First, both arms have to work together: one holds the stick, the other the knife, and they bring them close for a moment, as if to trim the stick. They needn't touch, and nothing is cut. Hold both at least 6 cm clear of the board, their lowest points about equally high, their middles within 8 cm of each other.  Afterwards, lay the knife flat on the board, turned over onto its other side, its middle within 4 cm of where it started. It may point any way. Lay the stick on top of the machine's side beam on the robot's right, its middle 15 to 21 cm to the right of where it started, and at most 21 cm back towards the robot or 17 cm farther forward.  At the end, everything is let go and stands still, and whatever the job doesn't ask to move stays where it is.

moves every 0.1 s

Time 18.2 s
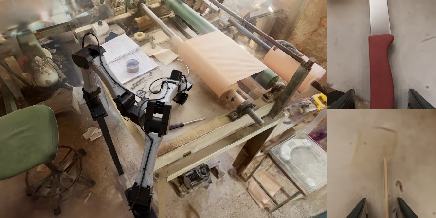C550 R524729459532586539577500436028 L472729429537582543575500434051

R500500500500500500500 L500500500
R500500500
hold
R503502497
R502504494
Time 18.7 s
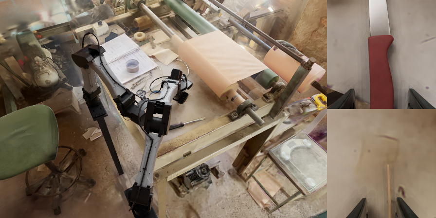C550 R524728461533585541577501436028 L472729429537582543575500434051

R502505494
R502505495
R501504496
R500502498
hold
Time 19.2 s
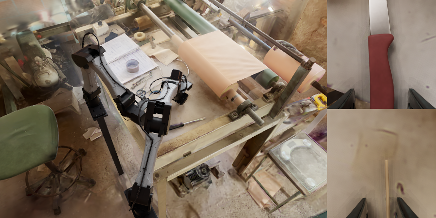C550 R524729460532586539577500436028 L472729429537583542575500434051

hold
R500502499 L499502499
R500504499 L499506498
R500504499 L499505498
R500504499 L499505498
R500504499 L499505499
R500504499 L499505499
R500504499500500500472 L499505499501500500460
R500504499500500500472 L498505499501500500460
R500504498500500500490 L499505498500500500468
R500504497 L499505499500499500480
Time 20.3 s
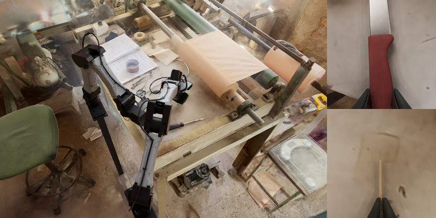C550 R524729461533585540577501436002 L472729429537582543575500434021

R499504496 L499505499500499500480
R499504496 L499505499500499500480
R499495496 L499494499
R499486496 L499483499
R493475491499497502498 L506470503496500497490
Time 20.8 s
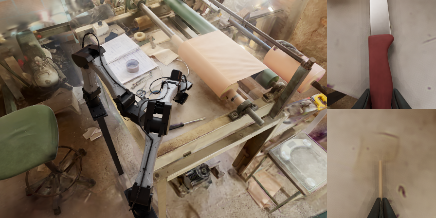C550 R524729460532586540577501436002 L472729429537582543575501434021

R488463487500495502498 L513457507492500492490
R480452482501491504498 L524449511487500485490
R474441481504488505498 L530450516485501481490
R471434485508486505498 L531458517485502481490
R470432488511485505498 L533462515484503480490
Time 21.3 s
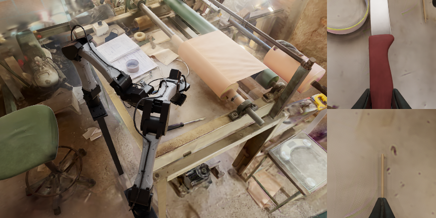C550 R518722450524589538582502443000 L479714437549581532576478439021

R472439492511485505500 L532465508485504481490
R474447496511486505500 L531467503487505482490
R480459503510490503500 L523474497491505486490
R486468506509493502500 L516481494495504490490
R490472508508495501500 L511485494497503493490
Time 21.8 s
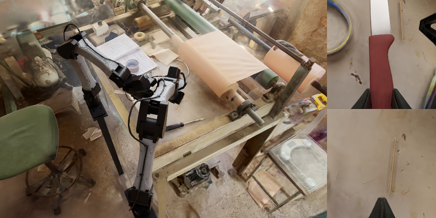C550 R513713446516589543587508451000 L485709440559578522572462441021

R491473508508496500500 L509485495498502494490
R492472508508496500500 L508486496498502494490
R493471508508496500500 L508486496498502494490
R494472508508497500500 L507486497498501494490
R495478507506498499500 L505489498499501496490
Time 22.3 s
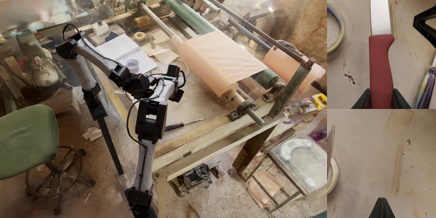C550 R511709447515587547588510454000 L486707439561576520570459441021

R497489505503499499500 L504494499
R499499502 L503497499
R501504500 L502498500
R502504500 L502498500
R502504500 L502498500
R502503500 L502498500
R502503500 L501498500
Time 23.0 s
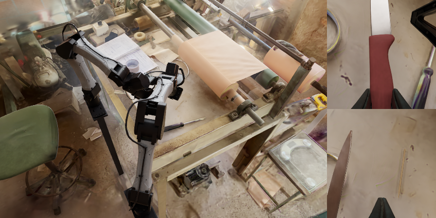C550 R510705448515585550589511455000 L487705439563575519568458440021

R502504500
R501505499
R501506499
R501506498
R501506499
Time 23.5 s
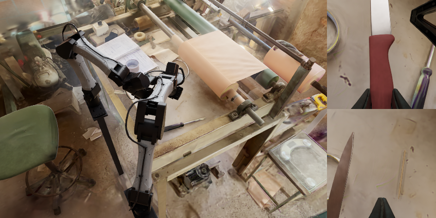C550 R510705448515585550589511455000 L487705439563575519568458440021

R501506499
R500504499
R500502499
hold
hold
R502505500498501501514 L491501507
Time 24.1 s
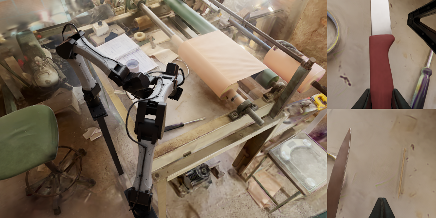C550 R510706448515586549589511455001 L487705439563575519568458441021

R504510499496503501507 L483501514
R508522499491506502512 L476502520
R510529497487507503506 L472505521
R510527495487508502506 L477509515501501503490
R511526491487508502511 L484511508501502503490
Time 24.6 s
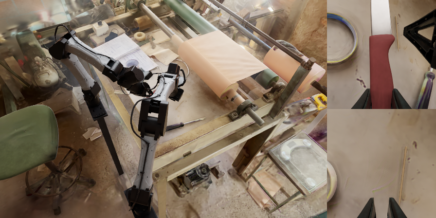C550 R512714450514591540587509451017 L482702445565573519568455442021

R511521488488508501511 L489512503501502504490
R511517491490508500506 L492511501501501504490
R510515491491507500500 L494509501501501503490
R508514491491507500500 L494509501
R507511491492506500500 L494509501
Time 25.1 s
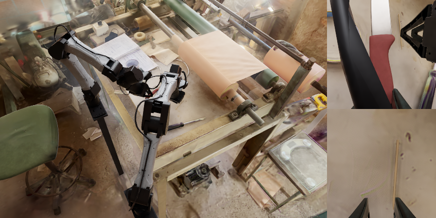C550 R514720450514594531584505446025 L480704446564574519568456441021

R507511491493506500505 L495508500
R507511490493505500505 L497505500
R508512491493505500500 L499502500
R508511492494505500500
R507509492495505499500
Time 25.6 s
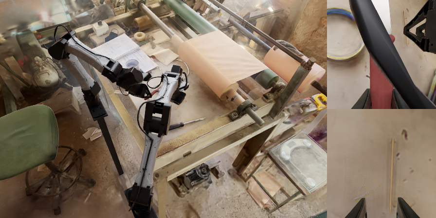C550 R515723449514596526582503443030 L479706446563575519569458441021

R505506492496504499500
R505503493497503499500
R504502495497503499500
R505502495498503499500
R505502496498503499500
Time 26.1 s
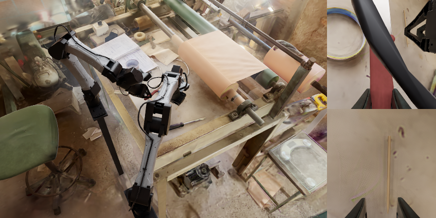C550 R515723449515596524582502442030 L479706446563576519569458441021

R504503495498502499500
R503503495
R501503497
R500503497
R499502499
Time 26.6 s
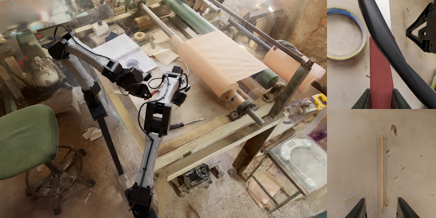C550 R516724448516596522581500441030 L479706446563575519569458441021

hold
hold
hold
R500505501
R500509501
R500509502
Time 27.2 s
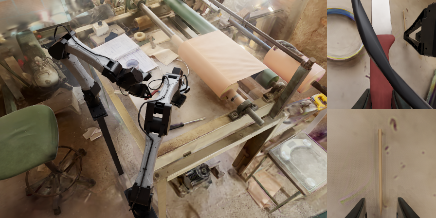C550 R516726447515597520581500441030 L479705446563575519569458441021

R501507504
R502505506
R501506505
R501507505
R502507505
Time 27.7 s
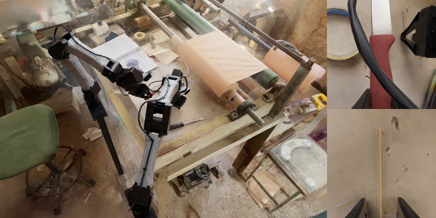C550 R516728447515597521581500441030 L479705446563575519569458441021

R502507505
R501508504
R501507503
R501507502
R501506502
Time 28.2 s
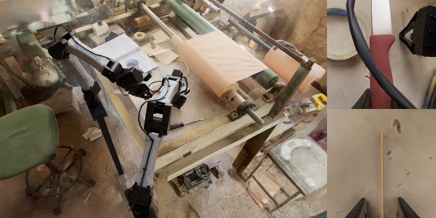C550 R516729448516596522581500441030 L479705446563575519569458441021

R501505502
R501505501
R501505501
R500504501
R500503501
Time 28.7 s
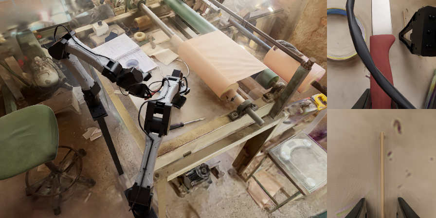C550 R516730448516596522581500441030 L479705446563575519569458441021

R500503501
R500504501
R500503501
R500503501
R501503501500500500470
R500504501500500500470
R500504500499500500489
R500503499
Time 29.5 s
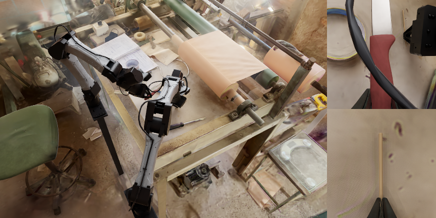C550 R516730448516596523581501441002 L479705446563575519569458441021

R500503499
R500503499
R500503499
R500503499
R500503499
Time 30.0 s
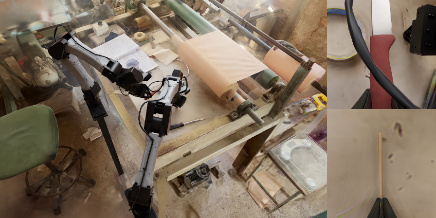C550 R517730448516596523581501441002 L479705446563575519569458441021

R500503499
R500503499
R500503499
R499503499
R500503499
R500503499
R500496499
R499490499
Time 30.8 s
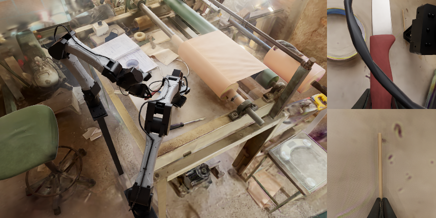C550 R517730449516596522581500441002 L479705446563575519569458441021

R496475497500499501498 L502500496
R493461494501498502498 L504500492
R485451490503494504498 L508500487
R480444490506492505498 L511499483
R479442492508491505498 L513497486
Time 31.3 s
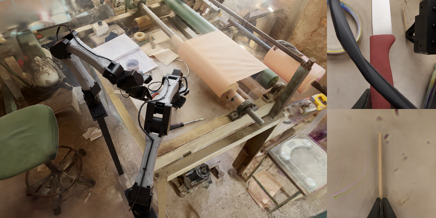C550 R514727444512598517582500443002 L480707442562577517568459439021

R479437496510491505498 L513493489500497498490
R481441499511491504498 L512493492501497498490
R481448498510492504498 L512494492501497498490
R481453497509492504498 L510496493501497498490
R482455500509493503498 L509496494501497499490
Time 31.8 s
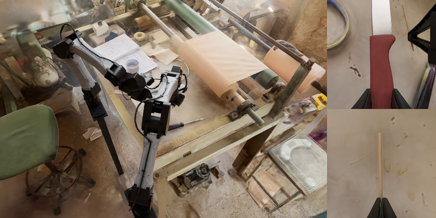C550 R511719441508598520585504447002 L482707438562576517568458440021

R484457502510493503498 L508496496501498498490
R484457502510494502498 L509494496501498498490
R484457502510494502498 L508495496501498498490
R484455504510494502498 L509495495
R484455505511493502498 L509496494
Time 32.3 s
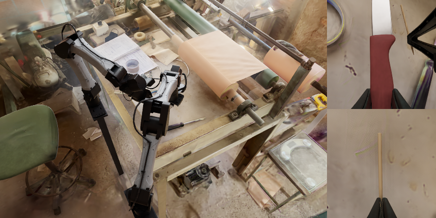C550 R509717439505598521586507449002 L484706437562576517568458440021

R484457504510494502498 L508496495501498499490
R486459504510494502498 L508495497501498499490
R487460505509495501498 L507495498502498499490
R488462504509496501498 L505496499502498499490
R489463504509496501498 L504497500502498499490
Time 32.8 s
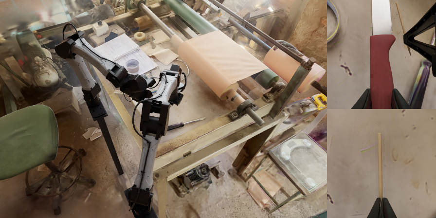C550 R508715439503598522587508451002 L485706436563576517568457440021

R489463504509496501498 L504498500
R489463504509496501498 L503498501
R491465504508497500498 L502498501
R494473504507498500498
R497484502504499500498
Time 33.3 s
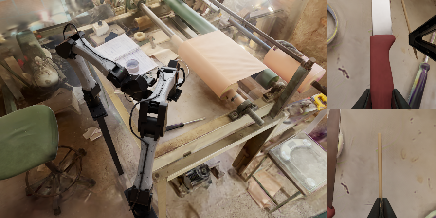C550 R505706440502596529588512455002 L486705436564575519568457441021

R500496501
R501502500
R501504500
R501504500
R501503500
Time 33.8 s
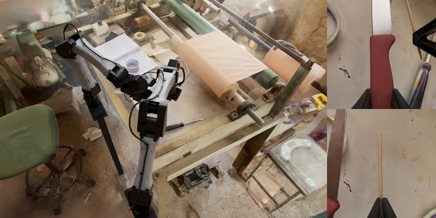C550 R505705440502596529588512455002 L486705436563575520569458441021

R502502501
R502501501
R501502501
R501502500
R501501501
R501501500
R501502500
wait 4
R506501491499504499498 L500497499493501497490
R511500482498508499498 L501494498486502493490
R517498470498514498498 L501492498480503490490
R523487463500519496498 L501489498478504488490
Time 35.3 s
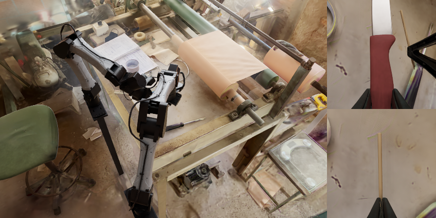C550 R506711434502597523586510449002 L485705436566574511566449445021

R525478470503518495498 L503489495481504489490
R527475472504519494498 L504489492481505489490
R526481470503520494498 L504489492480505489490
R522488469500518495498 L503490494482504489490
R523489466500519495498 L504487493481505488490
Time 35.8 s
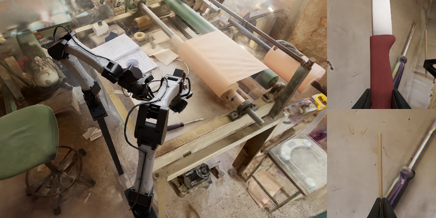C550 R514707421511597521573506432002 L485703436573568495559432456021

R525488465500520495498 L505486492480506487490
R522488467500519495498 L504486493481505488490
R523489467500517495498 L504485493482505488490
R521491469501514496498 L504483491483505488490
R519494469500512496498 L504484493484505488490
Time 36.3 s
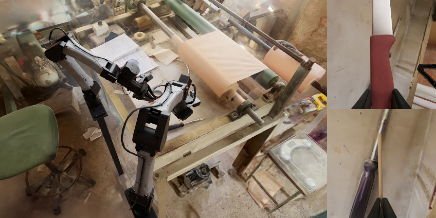C550 R521707409517597516560502420002 L486701436579559482552420470021

R518493473501511496498 L503485493486504489490
R514492482501508496498 L502486494489504490490
R511493485501506496498 L502485494490504490490
R510493486501506497498 L502485496490504490490
R509494485501505497498 L502486497490503491490
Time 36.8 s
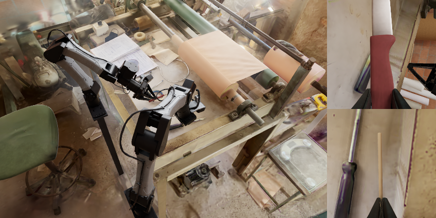C550 R525707403520597514554501416002 L486700435582552474547414478021

R509493486501505497498 L501486496491503491490
R509492487501505497498 L501486496491504491490
R508492488501505497498 L500487497491504491490
R508493487501505497498 L500487497491503491490
R507493489501504497498 L500488496493503492490
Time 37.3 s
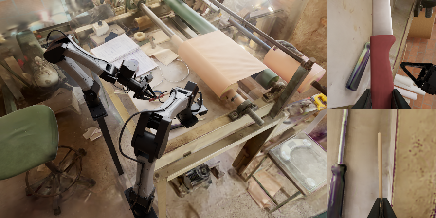C550 R527707400520597513551501414002 L487699435583546469544411485021

R505493491501503497498 L500488496495503493490
R504492494501503497498 L500488497497502493490
R503492495501502497498 L500490498498502494490
R503492495501502497498 L500491499498502494490
R503492495501502497498 L500492499498502495490
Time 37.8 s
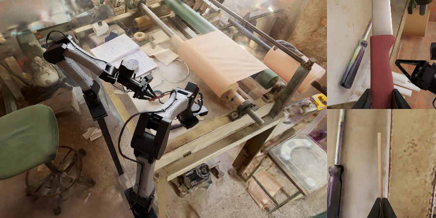C550 R527707399522597513550501413002 L487697434585542467540409488021

R503493495501502498498 L500494500499501497490
R503496497 L500496499
R502500498
R500502498
R499502499
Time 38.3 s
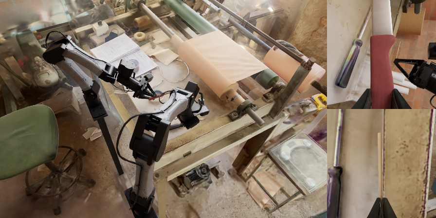C550 R528705398524596514549501413002 L487695434585539465537408488021

hold
hold
hold
R502505498500502500498
R503509496
R505512494500504500498
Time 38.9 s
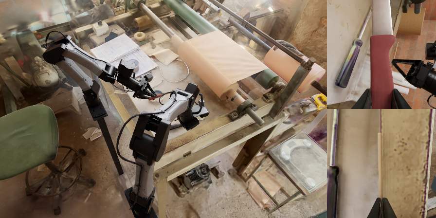C550 R528707397523596513547500412002 L487695434585539465537408488021

R504507497500503499498
R504505500
R503505501
R502508500
R502506500
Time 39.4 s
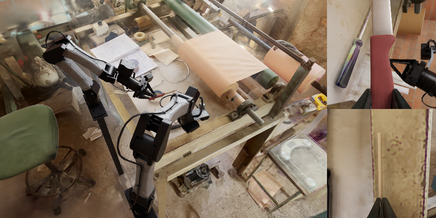C550 R529710395524596512546500411002 L487695434585539465537408488021

R502505501
R503505502
R502505501
R502505501
R502504500
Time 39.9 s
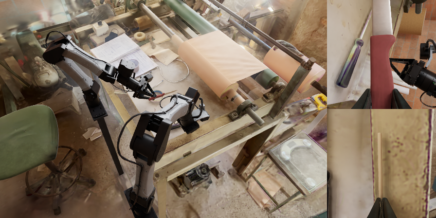C550 R529712396524596513545500411002 L487696434585540465538408488021

R501503500
R501502500
R501502500
R501502500
R501502500
R501502500
R501502500
R500502500
R500502500
R500502500
R500502500
hold
hold
R500502500
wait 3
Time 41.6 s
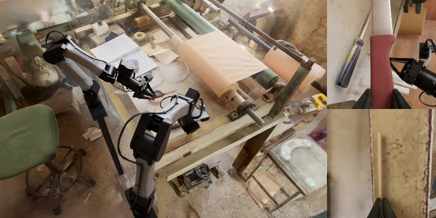C550 R529712396524596512545500411002 L487696434585540465538408488021

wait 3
R499502501 L500499500499501499490
R499503502 L500498500497501498490
R499504502 L500498500495501497490
R499504501 L500497500494501496490
R498503500500500501516 L499498499493502496490
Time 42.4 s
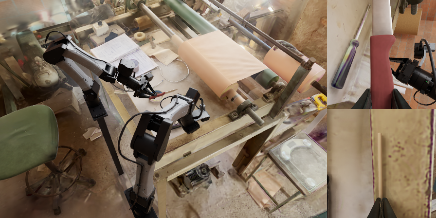C550 R530713396525596513545500411004 L487694435586536465535407491021

R498503500500500501516 L498500499492502497490
R497499499499500501512 L498500499491503496490
R497496500 L497499498490503496490
R497486500503500503500 L497497497490503495490
R497476501506501505500 L497495497489503494490
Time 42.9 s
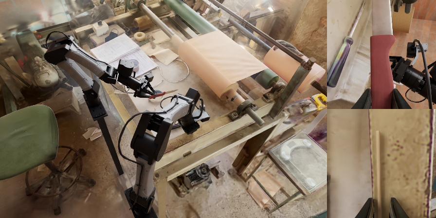C550 R530713396524596512545500411017 L488694435587530461532405499021

R492466506513502508506 L498494497490503494490
R487457510520504511506 L497495498490503495490
R480457515525505513511 L497495497491503495490
R475461518527505514508 L497495497492503495490
R472469520527505515511 L496497497493503495490
